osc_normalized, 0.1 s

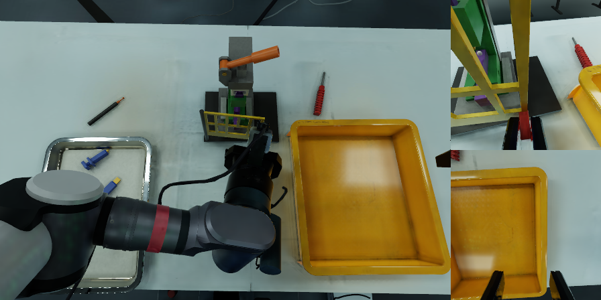R 249 -394 204, 6 -4 -100, -3 -100 4, 48. L 318 -57 63, 85 -16 -50, -19 -98 0, 12. Camera 139 14 612, 29 0 -96, 1 -100 1

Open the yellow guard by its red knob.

[0.000, 0.000, 0.000, 0.000, 0.000, 0.000, -1.00, -0.035, 0.012, 0.000, -0.001, 0.000, -0.067, 1.00]
